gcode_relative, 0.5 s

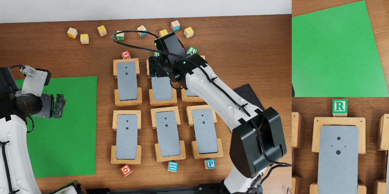R 432 -64 160, 55 5 -83, 5 -100 -2, 93. L 295 319 210, 47 -10 -87, -20 -98 1, 99. Camera 17 32 916, 36 -2 -93, -4 -100 0

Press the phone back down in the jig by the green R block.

T1 G91 G1 X-5.0 Y-2.7 Z7.6 A-0.1 B0.1 C-0.1 S100.3
T2 G91 G1 X0.0 Y0.0 Z0.0 A0.0 B0.0 C0.0 S99.8
